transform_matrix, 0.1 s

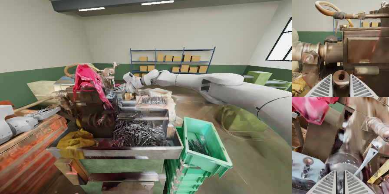R 658 272 111, 18 91 -37, 90 0 43, 12. L 459 576 76, 99 0 -15, 0 -100 -1, 29. Base. Camera 57 24 359, 89 1 -45, 1 -100 0
right matrix: -0.391 0.902 0.184 0.658 0.417 -0.004 0.909 0.272 0.820 0.432 -0.375 0.111; gripper: 0.012
left matrix: 0.153 -0.002 0.988 0.459 -0.005 -1.000 -0.001 0.576 0.988 -0.005 -0.153 0.076; gripper: 0.029
base: 0.000 0.000 0.000

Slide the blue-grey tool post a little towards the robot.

right matrix: -0.387 0.905 0.177 0.653 0.420 0.003 0.907 0.272 0.821 0.426 -0.381 0.109; gripper: 0.013
left gripper: 0.000
